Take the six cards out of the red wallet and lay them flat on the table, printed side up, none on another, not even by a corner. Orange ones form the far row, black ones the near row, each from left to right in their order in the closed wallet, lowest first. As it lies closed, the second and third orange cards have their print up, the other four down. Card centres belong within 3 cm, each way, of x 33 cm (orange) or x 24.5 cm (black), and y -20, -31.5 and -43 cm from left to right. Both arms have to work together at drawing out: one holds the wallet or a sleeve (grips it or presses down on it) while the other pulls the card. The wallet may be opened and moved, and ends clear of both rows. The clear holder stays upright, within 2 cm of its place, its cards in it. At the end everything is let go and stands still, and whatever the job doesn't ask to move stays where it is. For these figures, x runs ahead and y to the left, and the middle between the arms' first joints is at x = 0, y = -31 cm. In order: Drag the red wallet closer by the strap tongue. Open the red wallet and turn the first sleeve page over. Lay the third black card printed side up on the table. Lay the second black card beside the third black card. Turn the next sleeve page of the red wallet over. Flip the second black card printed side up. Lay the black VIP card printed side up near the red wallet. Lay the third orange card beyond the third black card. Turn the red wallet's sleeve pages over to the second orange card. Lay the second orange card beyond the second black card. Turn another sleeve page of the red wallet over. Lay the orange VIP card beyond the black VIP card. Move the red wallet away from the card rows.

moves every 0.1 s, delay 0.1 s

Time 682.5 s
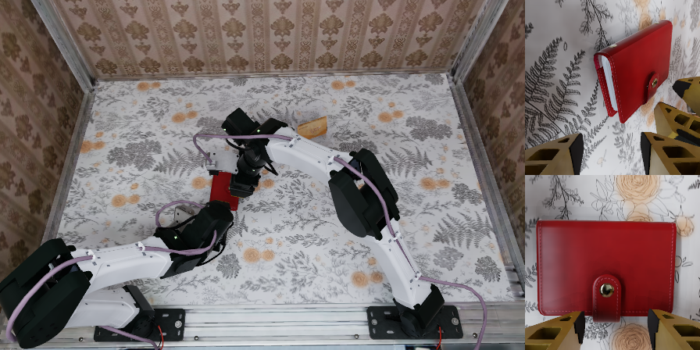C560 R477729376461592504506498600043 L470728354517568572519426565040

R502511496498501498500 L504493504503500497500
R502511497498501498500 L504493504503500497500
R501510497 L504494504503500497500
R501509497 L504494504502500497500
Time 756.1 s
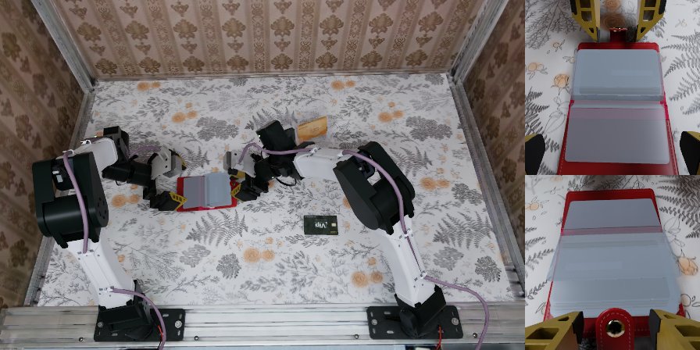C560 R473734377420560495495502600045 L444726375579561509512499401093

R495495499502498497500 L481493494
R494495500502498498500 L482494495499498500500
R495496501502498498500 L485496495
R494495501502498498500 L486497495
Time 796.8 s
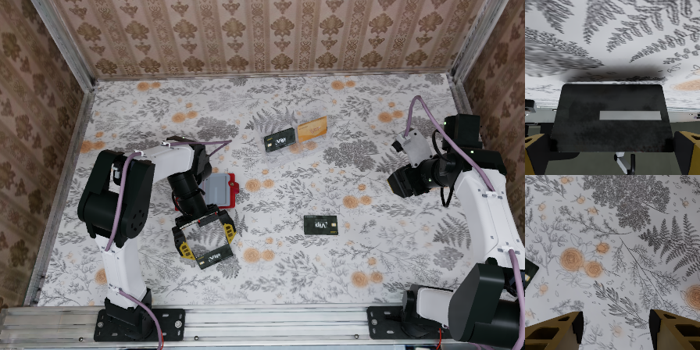C560 R574703364474587542587502549045 L465727331532568434590500543084

L499495497
R501501498 L499495497
L499495497
L499495497
L500496498
L500497499
L500497500
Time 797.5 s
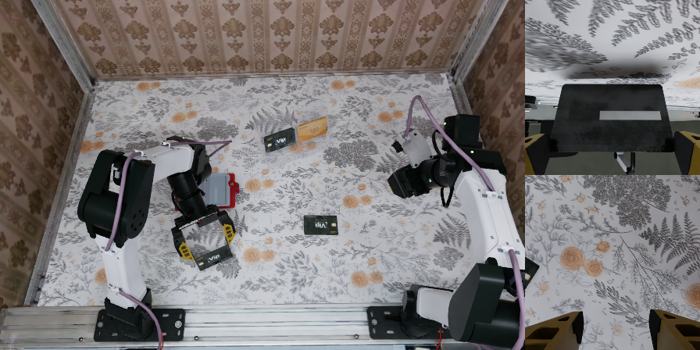C560 R574703364474587542587502549045 L464726330531567433590501543084

L500497500
L500498500
L500498500
L500498500
L500498500
L500498500
L501498500
L501498500
L500498500501500500509
L500498500
L501498501
L501498501
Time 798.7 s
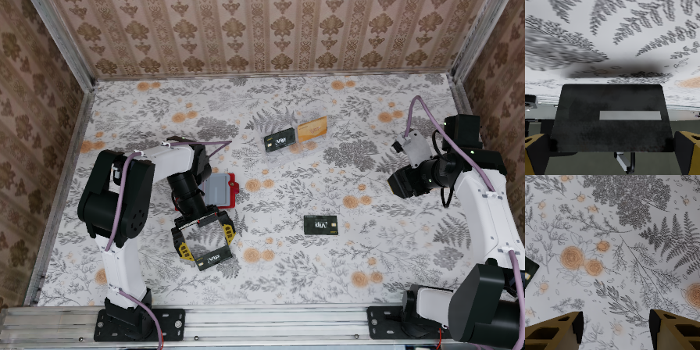C560 R575703364474587542587502549045 L464726330531567432590501543085

L501498501
L501498501
L500499501
L500502502
L499505504
L497508509503500500500
L495512513504500501500
L493517518511501504500
L492522522517502507500
L491526523527502512500
L491527524535503515500
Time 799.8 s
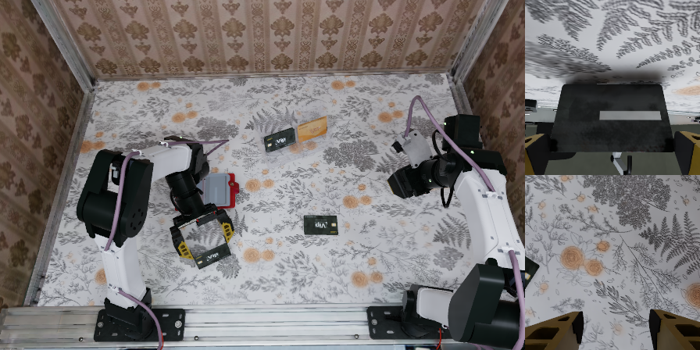C560 R575703364474587542587502549045 L463727331532569435589502546085

L491530527544504519500
L491533531548505522500
L490535535550504524500
L488536539551502525500
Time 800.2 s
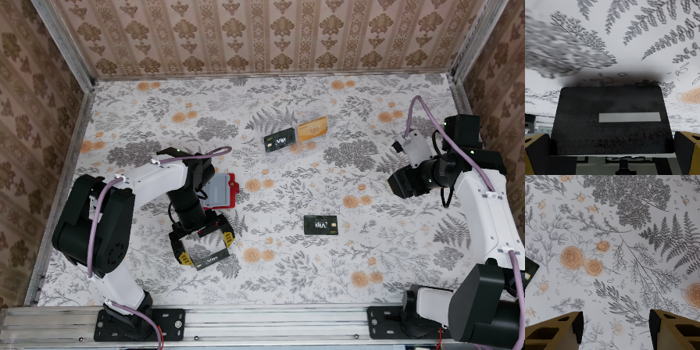C560 R575703364474587542587502549045 L464727328524585454589499545085

L489530550547504524500
L490523560543506522500
L508518571536510517509
L528513575531514511500
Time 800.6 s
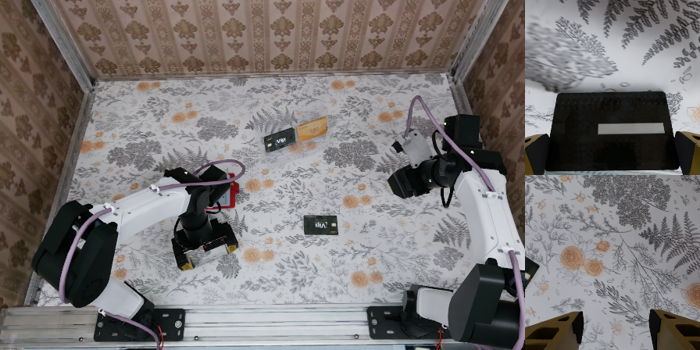C560 R575703364474587542587502549045 L463730328509596475592501538085

L553510572525517506500
L568506563521519502500
L575503554517521499500
L577501549514521498500
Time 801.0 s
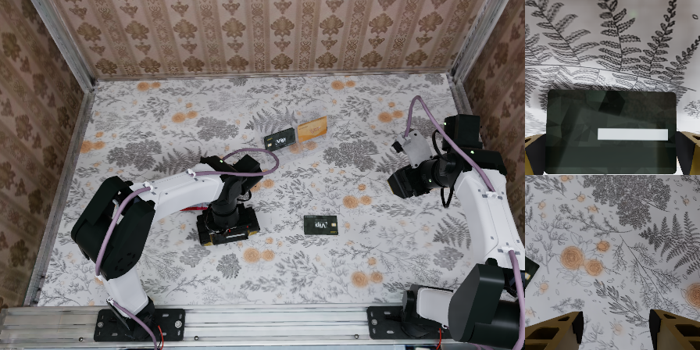C560 R575703364474587542587502549045 L477733342499599488597503524086

L570502543512520498500
L560504536510518500500
L537509526508514502500
L521514521507509502500
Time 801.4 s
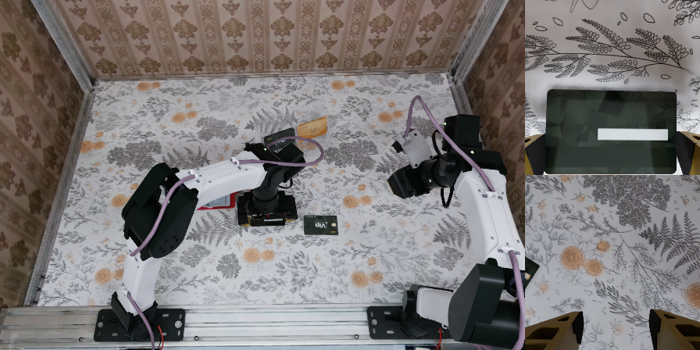C560 R575703364474587542587502549045 L499734352502600494600498508085

L508512516507506502500
L506510515507505502500
L506509516507504502500
L506508516507504502500
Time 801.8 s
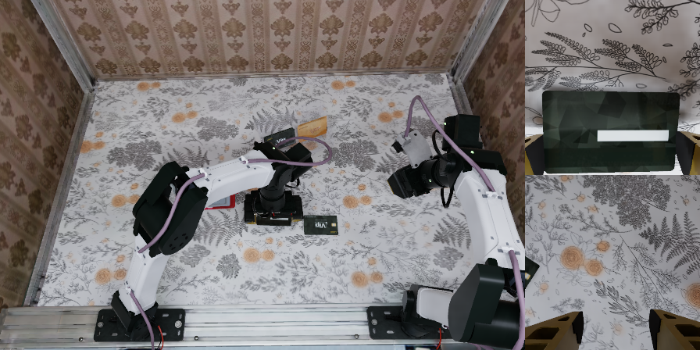C560 R575703364474587542587502549045 L501735353501600493600499505085

L506507516508504501500
L506507516508504501500
L506506516508504501500
L506506515508504501500
L506506516508504501500
L506506516508504501500
L506506516508504501500
L506506516508504501500
L506506515508504501500
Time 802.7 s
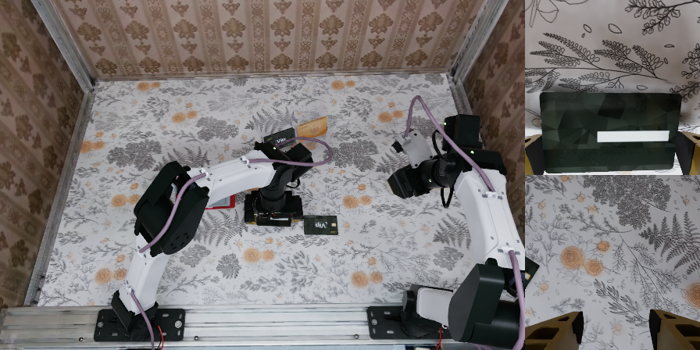C560 R575703364474587542587502549045 L501736353501600493600500504085

L506506514507503500500
L507504512506502499500
L508502511506502499500
L509501511506502498500
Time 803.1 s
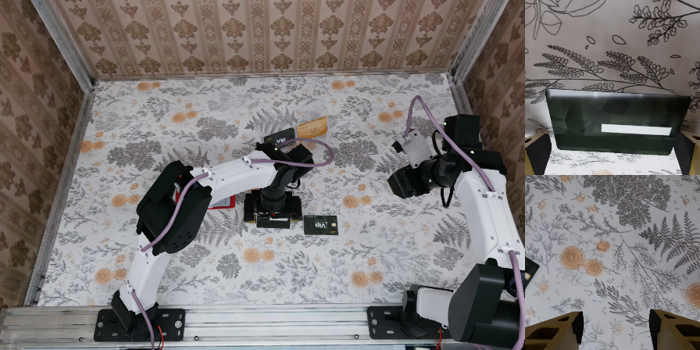C560 R575703364474587542587502549045 L500737354498600495600502503085

L509500511506502497500
L510500510505501497500
L510500510505501497500
L510500510505501497500
L510500510505501497500
L510499510505501497500
L510499510505501497500
L509499509505501497500
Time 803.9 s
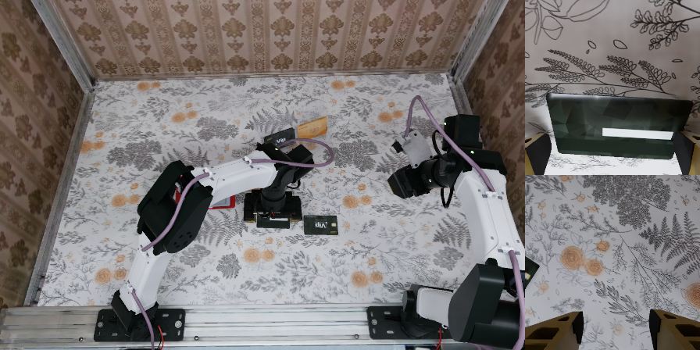C560 R575703364474587542587502549045 L500737355497600495600503502085

L508500508505501497500
L508500508504501497500
L508500507504501498500
L507500506504501498500
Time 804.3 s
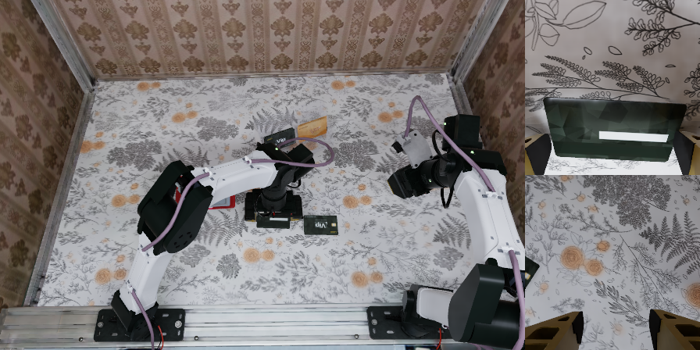C560 R574703364474587542587502549045 L501737355498600496600502502085

L507499506504501498500
L507499506503501498500
L507499506503501498500
L507499506503501498500
L507499506503501498500
L506500506503501498500
L506500505503501498500
L505500505503501498500
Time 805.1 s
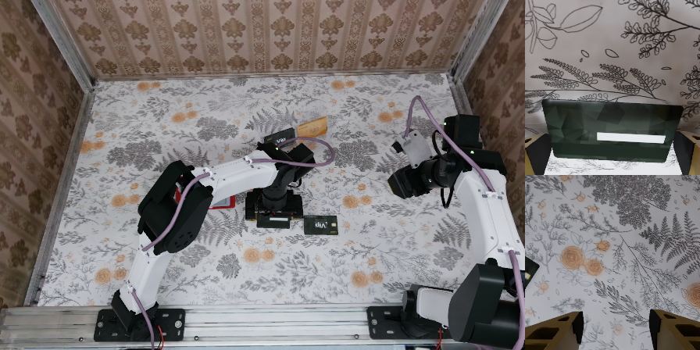C560 R574703364474587542587502549045 L501737356498600497600502502085

L505500504503501498500
L505500504503501498500
L504500504503501498500
L504500504
L504500503
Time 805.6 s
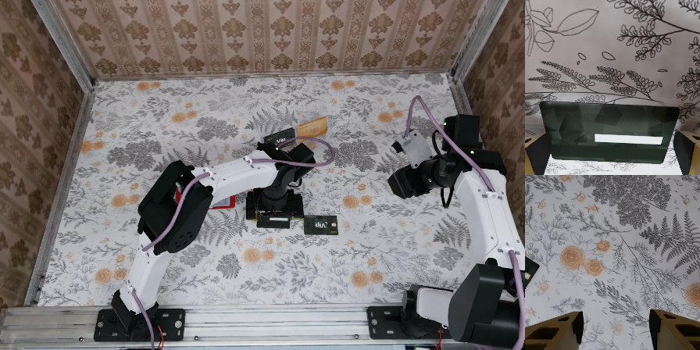C560 R574703364474587542587502549045 L502737356499600498600501502085

L503500503
L503500503
L503494502504501499514
L502487501506501499510
L501485499516502499506
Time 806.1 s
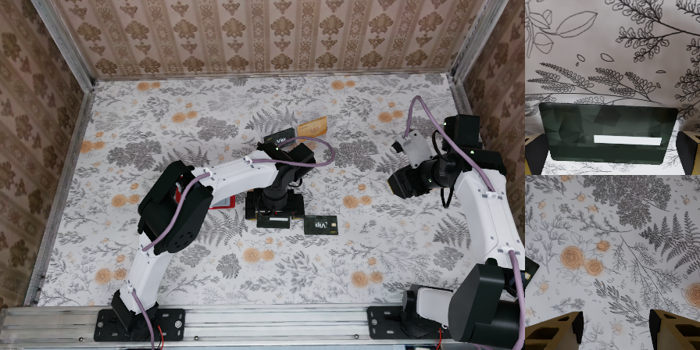C560 R574703363474587542587502549045 L502737356499600498600501502091

L499483496527503498500
L499480495535504496500
L502477500540503494500
L507479509543500491500
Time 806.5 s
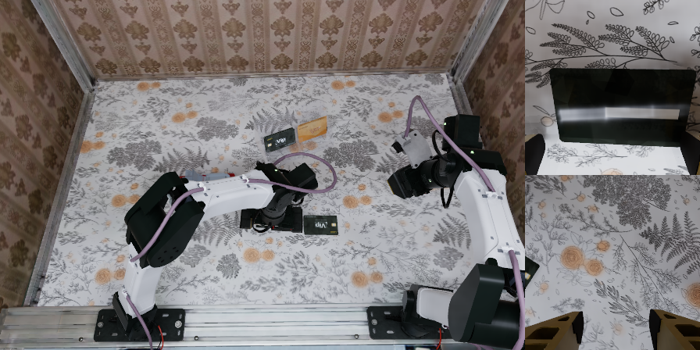C560 R574703363474587542587502549045 L499737350495599516600506493093

L508481514545497490500
L509483515546496489500
L510481515546495487500
L509483513545495487500
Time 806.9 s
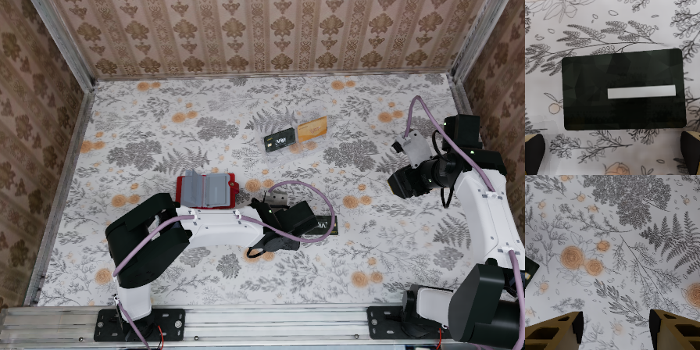C560 R574703364474587542587502549045 L499737348498586551599509489093

L507485512543495487500
L505489511538495488500
L504492511533495488500
L504492511524495490500
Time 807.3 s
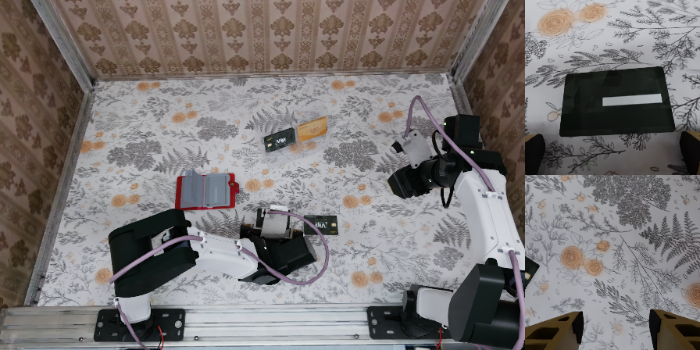C560 R574703364474587542587502549045 L500736348503562579599507491093

L501492508515496493500
L500492506509497495500
L499492504506498496500
L498493503505498497500
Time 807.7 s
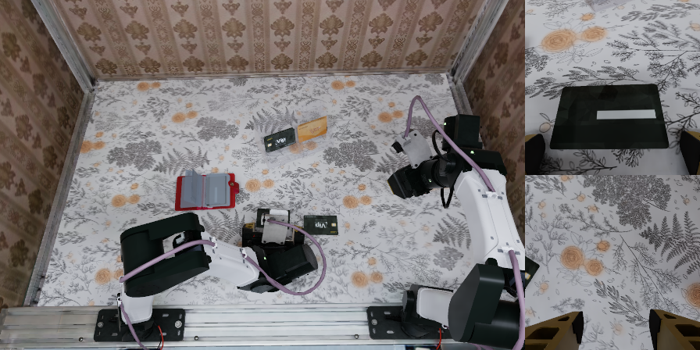C560 R574703363474587542587502549045 L501736350504551586600503493093

L497494503505498497500
L497494503505498497500
L497495502505498497500
L497495502504499498500
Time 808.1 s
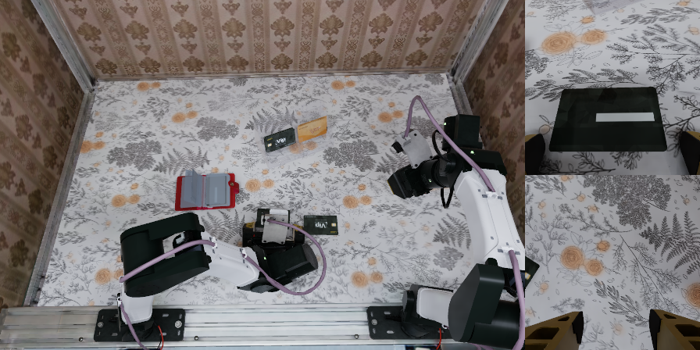C560 R574703363474587542587502549045 L501736350504551586600502494093

L497496502504499498500
L497496502504499498500
L497496502504498497500
L497496502504498497500
